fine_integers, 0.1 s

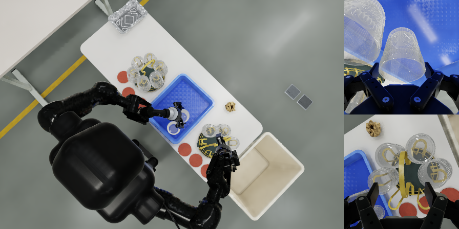R 399 -329 245, 36 10 -93, -38 -89 -24, 77. L 379 -81 82, 34 -28 -90, 63 77 0, 87. Camera 211 -150 1388, 9 9 -99, 72 -70 0
39949,-32891,24481,-28505,6413,-5021,7695,37861,-8078,8208,9090,25470,-2131,8677

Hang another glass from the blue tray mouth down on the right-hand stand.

40175,-32642,24370,-28396,6127,-5208,7840,37867,-8069,8213,9085,25472,-2128,8740
